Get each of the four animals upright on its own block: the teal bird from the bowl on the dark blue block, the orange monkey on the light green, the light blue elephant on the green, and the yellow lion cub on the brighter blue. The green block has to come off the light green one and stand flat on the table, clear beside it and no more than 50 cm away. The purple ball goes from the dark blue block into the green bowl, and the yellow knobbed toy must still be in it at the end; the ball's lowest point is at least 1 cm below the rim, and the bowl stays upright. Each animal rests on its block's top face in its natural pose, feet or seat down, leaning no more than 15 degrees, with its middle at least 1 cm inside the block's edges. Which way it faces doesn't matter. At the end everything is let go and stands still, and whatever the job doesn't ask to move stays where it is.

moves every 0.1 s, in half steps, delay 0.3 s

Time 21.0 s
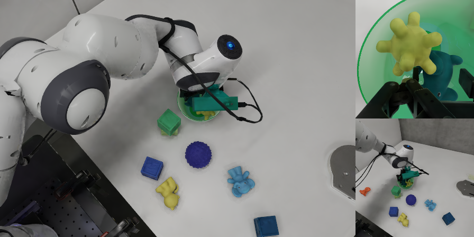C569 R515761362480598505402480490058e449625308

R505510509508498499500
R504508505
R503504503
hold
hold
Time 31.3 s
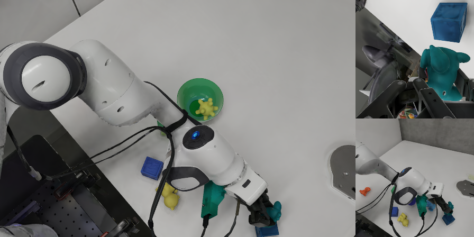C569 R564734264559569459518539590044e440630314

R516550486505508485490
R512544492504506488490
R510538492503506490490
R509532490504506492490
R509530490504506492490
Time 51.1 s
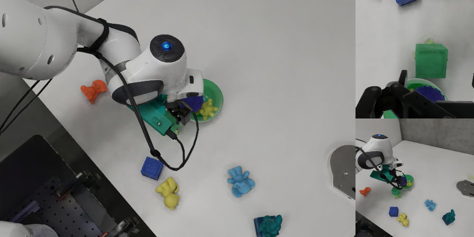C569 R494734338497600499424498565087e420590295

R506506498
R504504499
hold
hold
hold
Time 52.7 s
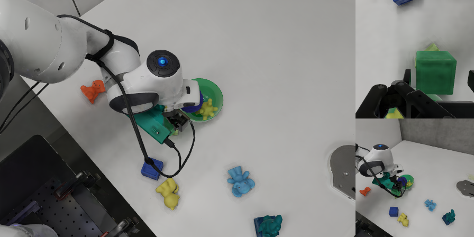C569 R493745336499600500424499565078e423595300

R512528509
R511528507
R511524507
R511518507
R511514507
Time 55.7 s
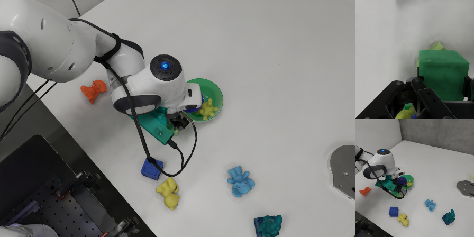C569 R495752338500600500424500565048e425600303

hold
R497480499
R497462499
R480438498
R463418496500504500490
R434440494498508501490
R410470491498510501490
R402498488498510501490
R407520484497510497490
R415532488498510494490
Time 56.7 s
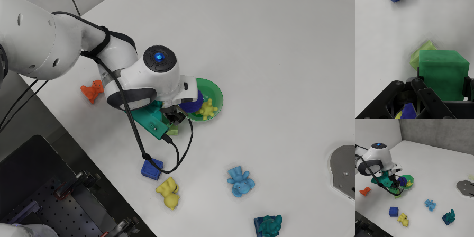C569 R490743339499600501425499566048e420595300

R421536492498510494490
R427542496500510494490
R434548498499512492490
R442550497499512492490
R465544496499510492490
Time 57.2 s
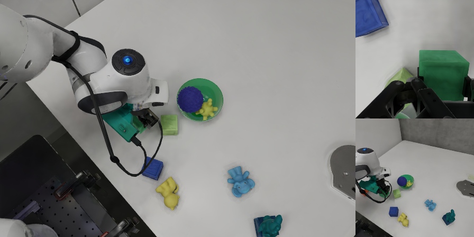C569 R471747338497600499427498568048e414592298

R488548496497508492490
R505550496497506492490
R514552497497506492490
R518552502499504492490
R521548505500502494490
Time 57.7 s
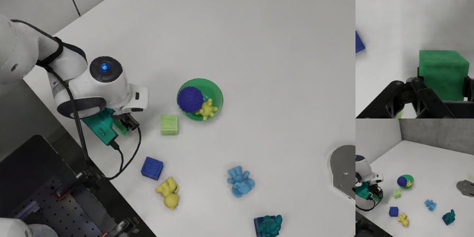C569 R459754337496600500430498571048e411594300

R521544505500502494490
R522538507500502494490
R522536507500502494490
R519536506500500494490
R519534506500500494490
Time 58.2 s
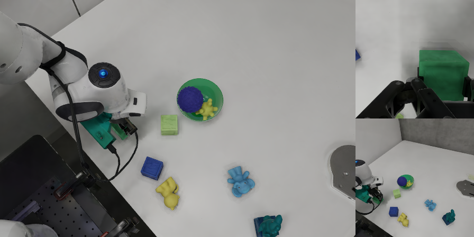C569 R457760336497600499432499573048e412598304

R520530503500500494490
R521524505
R521520505
R521516505
R520516503
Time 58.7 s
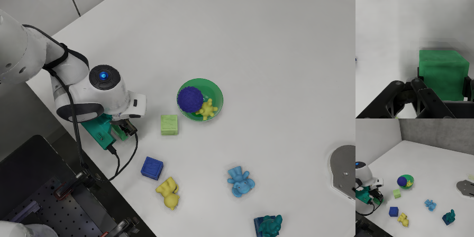C569 R457763337497600499432499573048e412601306

R520514503
R518514502
R511512502
R507508502
hold
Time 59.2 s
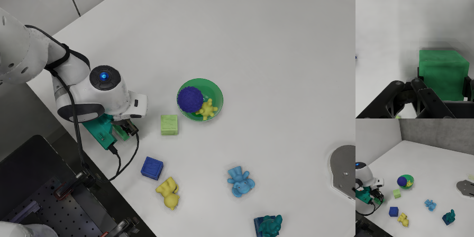C569 R459764337499600499432500573048e413602307

hold
R498496501
R498496501
R498496501
R498496501
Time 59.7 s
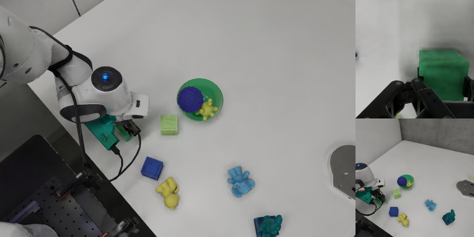C569 R460766337500600499432501573048e413604308

R498496501
R498496501
R498496501
R498496501
R498496501500500500538
R498494501500500500538
R498494501500500500538
R497494499500500500529
R497478497500500500520
R498460494500500500510
R492426503493498505500
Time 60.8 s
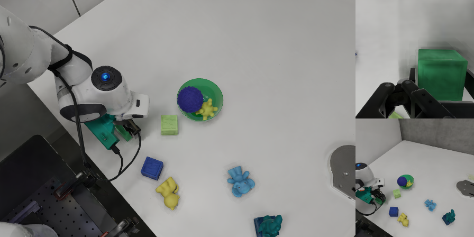C569 R460765338500600499432501573071e413603308

R486398509484496510500
R469406532478494516500
R457426551476494517500
R455452565474494518500
R475478545478498510500
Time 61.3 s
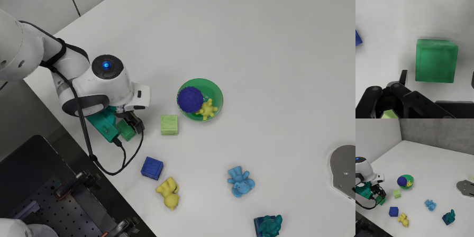C569 R461756341499600497430501571086e410599304

R484496550475498509500
R487508553474496509500
R484514569470494511500
R494518555474494505500
R495522559472494506500
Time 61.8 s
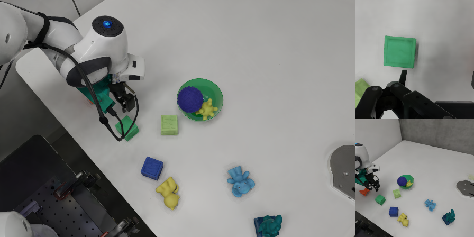C569 R452746352488598487426499567086e405595301

R492526562471494508500
R486526575469494513500
R495526559474496509500
R494530561473496507500
R492532560471496508500
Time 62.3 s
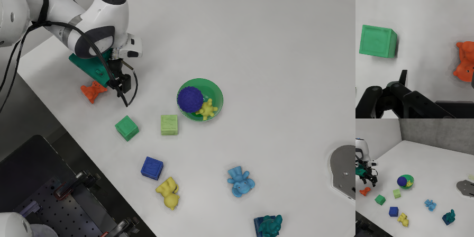C569 R446745365481595476422501563086e405604308

R487530564472494510500
R490530561473494507500
R494538542475494507500
R495544527476496504500
R495546515478496504500
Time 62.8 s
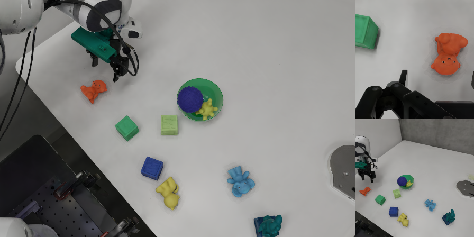C569 R442746377473590465420499559086e409616316

R496542508480498503500
R498536505481498500500
R497532503481498500500
R497528503483498500500
R496530501483498500500
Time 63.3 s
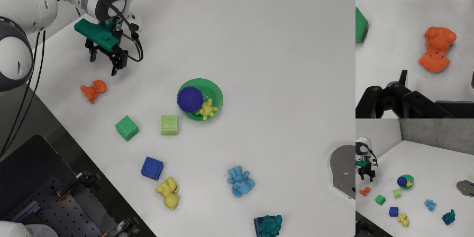C569 R438751383469585457417498556086e414630320

R499528498485500499500
R502524495484500497500
R506520492486500496500
R506516492488500496500
R505514490490502495500
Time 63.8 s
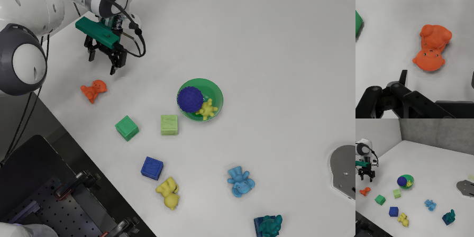C569 R437753385467582454417498555086e417636322

R504514488490502495500
R505514490492502494500
R502510495494500496500
R501506497
hold
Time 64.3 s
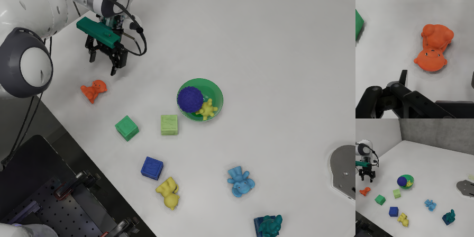C569 R437754385468581451417500555086e418640322

hold
R500496500
R500496500
R499496498
R499496498
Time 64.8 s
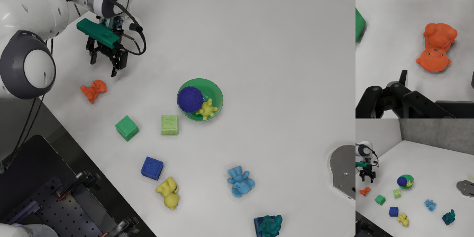C569 R437756384469581449417503555086e418642322

R499496498
R499496498
R499496498
R490520484
R482538474
R476550468
R477554470
R478548474
R482542479
R483536483
R487532488
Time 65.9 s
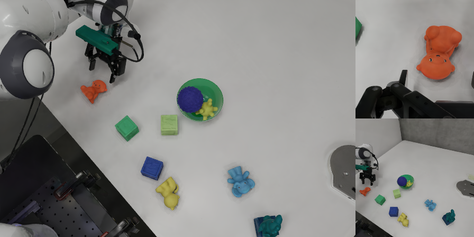C569 R435761380469579448417504556086e417642323

R488528489
R488526491
R488526491
R488526491
R491522493
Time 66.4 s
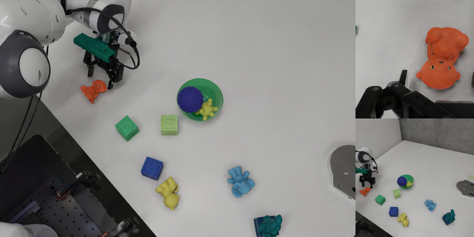C569 R433766377470579447417505556086e415642323

R492518496
R494514500
R494510502
R494510502505500502500
R494510502
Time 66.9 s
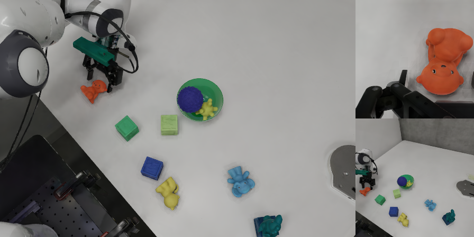C569 R432768375470579447417505556086e414642323

R498508501
R500506500
hold
hold
hold
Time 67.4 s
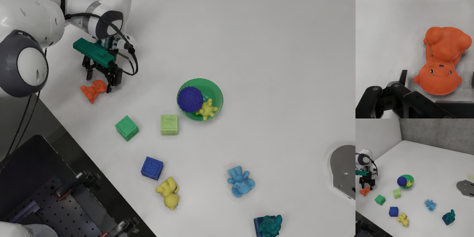C569 R431769376468580449417503556086e414642323

hold
hold
hold
hold
R499498498500500500460
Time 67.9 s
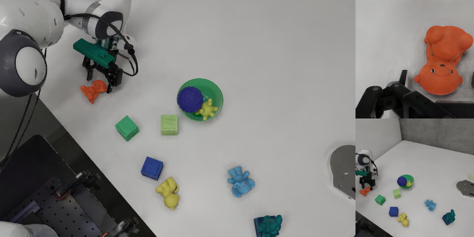C569 R432769376469580449417503556086e414642323

R499498498500500500460
R499498498500500500460
R500498500500500500460
R500498500500500500460
R499500498500500500460
R499500498500500500460
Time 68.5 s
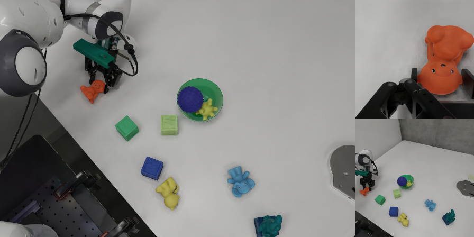C569 R432769376469580449417503556060e413642323

R498500501500500500460
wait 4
R500480500
R500458500
R504426499505502490490
R509400495510506480490
R524392483517508469490
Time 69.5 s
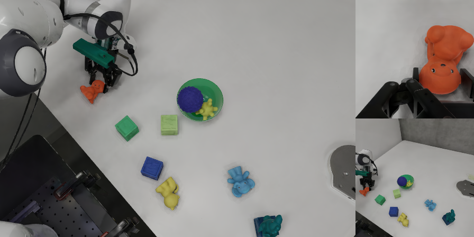C569 R432769376469580449417503556058e413640323

R534390469520512459490
R548402449520516455490
R560416436519516453490
R568430429520516455490
R571440430520516455490
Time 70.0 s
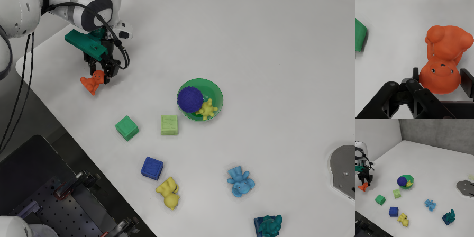C569 R437754377481589459419510558058e405624319

R553456445516512467490
R553460452516512467490
R559460456517512464490
R552466467515510469490
R556464466516512467490
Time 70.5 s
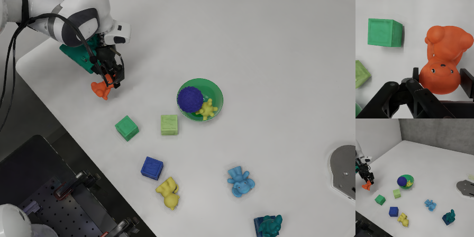C569 R449743368503596472429522567058e394607309

R563462467519512464490
R553466475517510469490
R556466472516510467490
R564466471519510464490
R554470479517508469490
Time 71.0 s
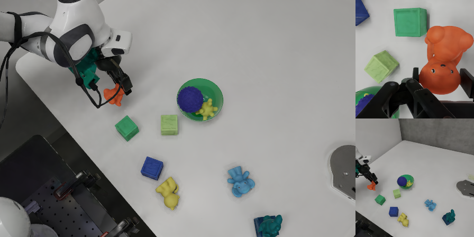C569 R461738360521596481439528574058e388601303

R562472476518508466490
R570474475519510464490
R562478484514508468490
R572480481515510463490
R580482480520510459490
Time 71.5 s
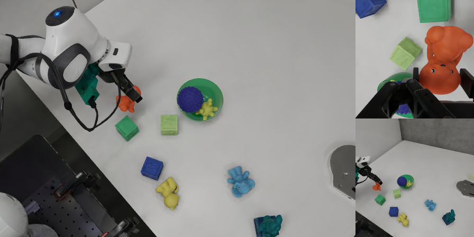C569 R471734353538592489449531580058e381600299

R568484489517508464490
R575490484516508462490
R581492484519510457490
R569494493517508464490
R567516491516508462490
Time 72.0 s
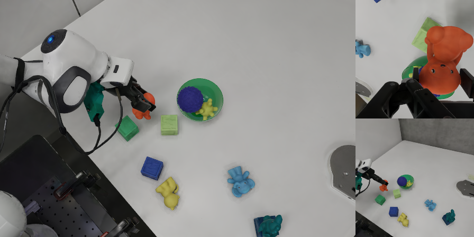C569 R482731345555584496460531586058e376604300

R562532495516508462490
R556540497515506465490
R546550505513506470490
R534552513511504477490
R523552524509502482490
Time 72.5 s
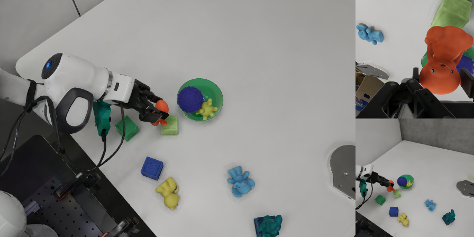C569 R493731339570571500471529591058e371616305

R519548529508500487490
R515542531507500489490
R513538531507500491490
R511538530506500492490
R508538529506500494490
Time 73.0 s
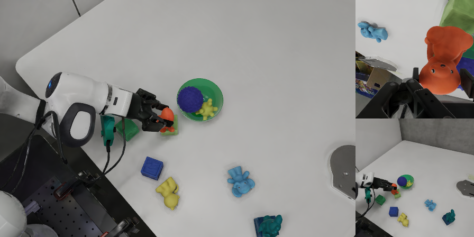C569 R497737337579562500477528593058e366632309

R505538526506500494490
R504534524504500494490
R504528524
R504522524
R504522522
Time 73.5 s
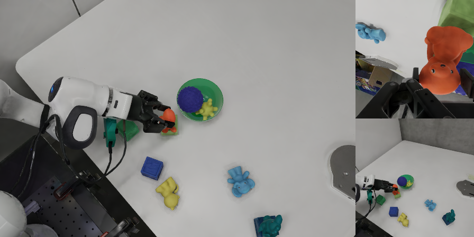C569 R498741337581559501479527594058e364639309

R502520523
R502518518
R503516509
R503510503
R504506499
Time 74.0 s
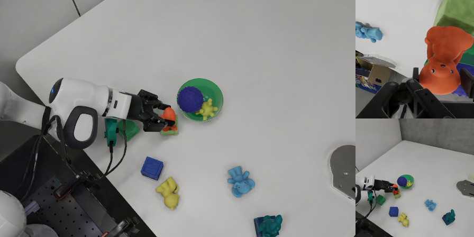C569 R498742339582557502479526594058e363643309

hold
hold
hold
hold
hold
